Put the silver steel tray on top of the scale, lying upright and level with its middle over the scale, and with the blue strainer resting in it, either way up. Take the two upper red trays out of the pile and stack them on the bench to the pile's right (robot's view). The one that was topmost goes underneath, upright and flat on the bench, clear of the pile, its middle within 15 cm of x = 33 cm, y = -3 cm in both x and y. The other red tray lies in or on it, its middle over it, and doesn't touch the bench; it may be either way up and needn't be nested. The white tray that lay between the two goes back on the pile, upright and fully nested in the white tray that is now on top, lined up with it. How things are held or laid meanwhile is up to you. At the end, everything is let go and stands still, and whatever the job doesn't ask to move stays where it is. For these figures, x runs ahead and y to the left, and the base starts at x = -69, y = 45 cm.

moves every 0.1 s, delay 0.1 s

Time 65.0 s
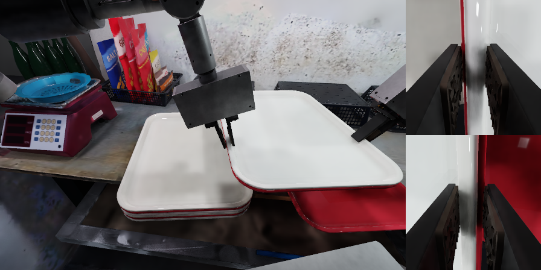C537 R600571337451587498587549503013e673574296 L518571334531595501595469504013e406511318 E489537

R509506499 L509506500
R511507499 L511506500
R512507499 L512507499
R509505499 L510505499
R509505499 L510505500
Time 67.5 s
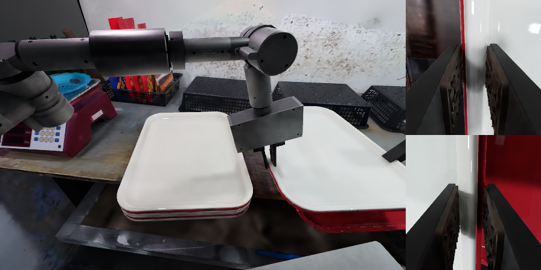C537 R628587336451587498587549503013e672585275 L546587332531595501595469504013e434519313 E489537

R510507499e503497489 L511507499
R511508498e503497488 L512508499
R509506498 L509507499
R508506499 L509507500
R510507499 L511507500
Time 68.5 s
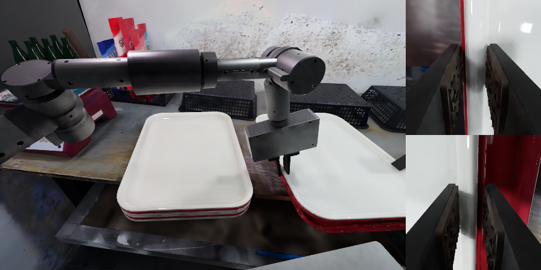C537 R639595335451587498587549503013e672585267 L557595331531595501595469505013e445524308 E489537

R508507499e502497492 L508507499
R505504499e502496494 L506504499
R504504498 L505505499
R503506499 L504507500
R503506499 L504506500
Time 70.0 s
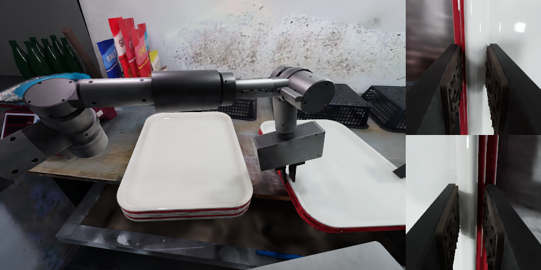C537 R644602335451587498587549503013e672586262 L562602331531595501595469505013e452528305 E489537

R499502500 L500503500e502496498
R500502500 L500503501e502496498
R499502499
R499502499 L500502500
R500502499 L501502500
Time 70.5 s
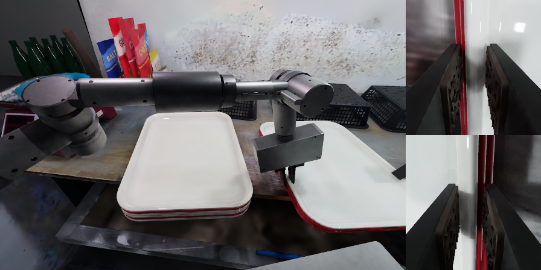C537 R644603335451587498587549503013e671586262 L562604331531595501595469505013e452528304 E489537

R499502500 L501502500
R499502500 L500503499
R500502499 L500503500
hold
R499501499 L500501501
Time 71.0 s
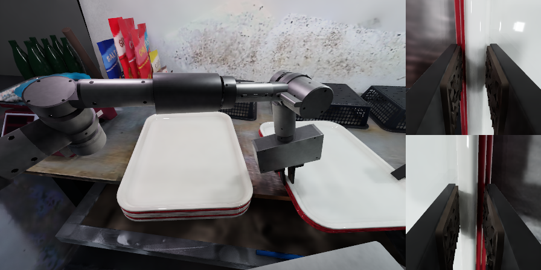C537 R644604335451587498587549504013e671587262 L562604331531595502595469504013e452528304 E489537

R499502499 L500502500
hold
hold
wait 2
R500501499499499501514 L501500500500500500514
R500500500500499501510 L501500500500500500509
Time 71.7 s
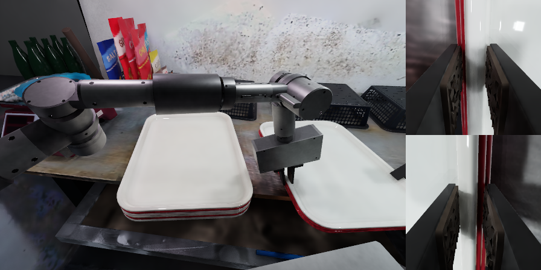C537 R644604335450587498587550504020e671587261 L562605332530595502595469504021e452528305 E489537

hold
hold
hold
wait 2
R502497500 L498496500
R503494500 L497492500
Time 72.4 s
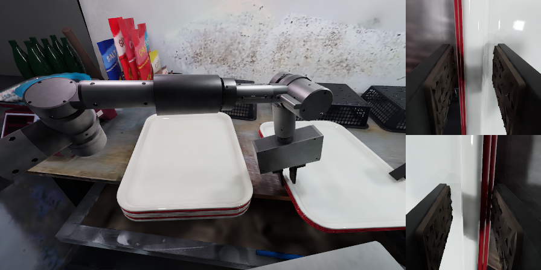C537 R644604335450587498586550504024e671587262 L562605331531595502595469504023e452528305 E489537

R503493500 L497491500
R504493500 L497491500
R502497500 L499496500
R499501500 L501501500
R499502500 L501502500
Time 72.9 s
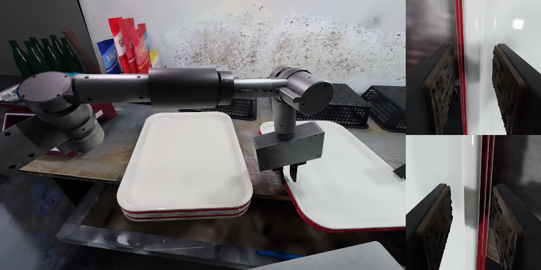C537 R645602335450586498586550505024e671586262 L562602331531595502595469504023e451526305 E489537

R499502500 L500502500
R499502500 L500503500
hold
R499501500 L501501500
R499502500 L501502500
R499502500 L500503500
hold
R500501500500501500477 L500500500500500500478
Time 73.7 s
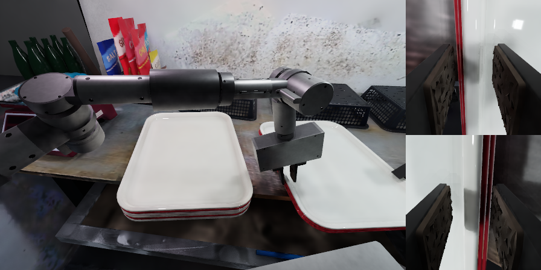C537 R644603335450586497586550505024e671586262 L562602331531595502595469504023e451527305 E489537

R500500500500501500477 L500500500500500500478
R500500500500499500493 L501500500500500500492
R500501500500500500492 L501500500500500500492
R500500500500500500492 L500500500500500500492
hold
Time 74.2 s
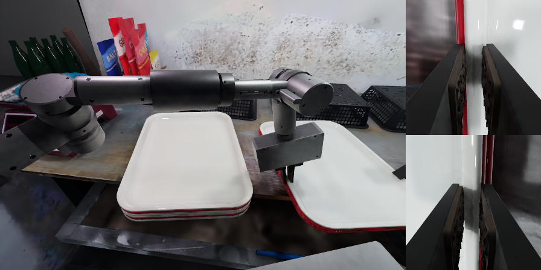C537 R644603335450587498587550504009e671586263 L562603331531595502595469504009e450526306 E489537

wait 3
R499491500 L499491500
R498482500 L498482500
R485476500 L485476501
R472473502 L472473502
R462472503 L462471505
R456472503 L456472505
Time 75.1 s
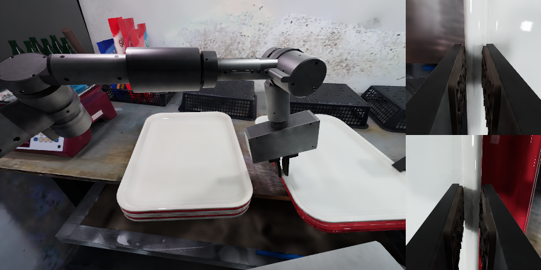C537 R634591335450586497586550504009e673584270 L551591331530595502595470505009e439519310 E489537

R454472503 L454471505
R454471503 L454471505
R454471503 L454471506
R455472503 L455472505
R455472503 L454472504
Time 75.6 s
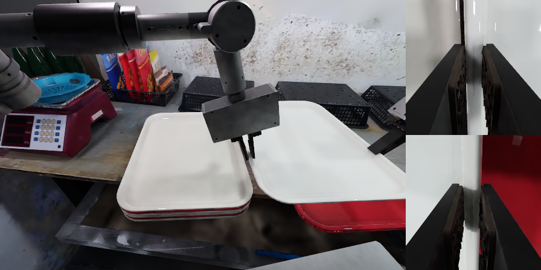C537 R609577337450586497586550503009e674577286 L526577333530595501595470505009e414511316 E489537

R454472503 L454471504
R454472503 L454471505
R455471502 L455472504
R469481502 L469482503
R483492501 L483492502
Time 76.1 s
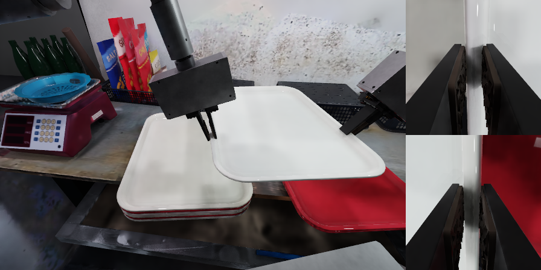C537 R586563339450586497586550504009e676562301 L503563334530595502595470504009e394506316 E489537

R487496501e497491511 L486496501
R487495501e497491511 L486496501
R491496501 L491497501
R491499501 L491500501
R488502501 L488502501
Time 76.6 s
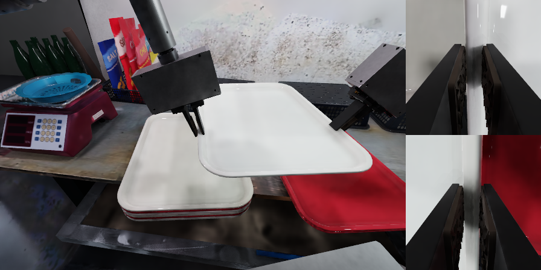C537 R580562339450586497586550503009e676556306 L498562335530595501595470505009e388506315 E489537

R487502501 L487502501
R489501501 L489502501
R489503501 L489504501
R488505501 L488506501
R488506501 L488506501
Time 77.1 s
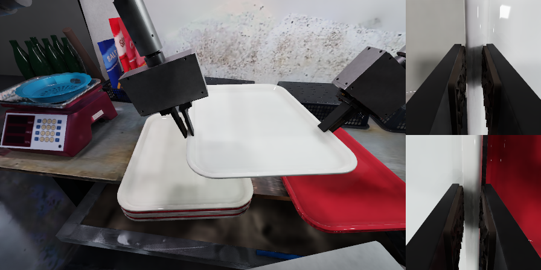C537 R574564339450586497586550503009e675554308 L491564335530595501595470505009e381508315 E489537

R490505501 L490505501
R489504501 L490505501
R488505501 L488506501
R488505501 L488506501
R490504501 L490506500
